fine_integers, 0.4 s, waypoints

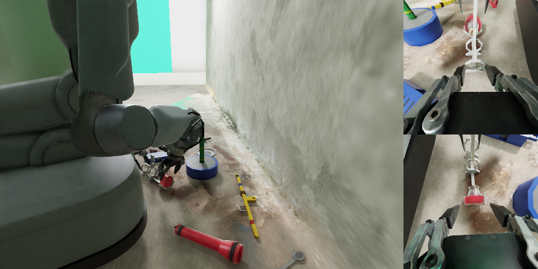R 184 -11 68, -10 42 -90, 97 25 0, 74. L 138 168 40, 20 -74 -64, -97 -26 0, 44. Camera -104 -749 558, 49 79 -36, 85 -52 0
18405,-1135,6837,-16965,-21868,-3863,7355,13800,16750,3973,19519,-14955,9102,4369

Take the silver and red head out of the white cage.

18116,10,4388,-16867,-21883,-3675,7446,13798,16778,3973,19533,-14946,9101,0
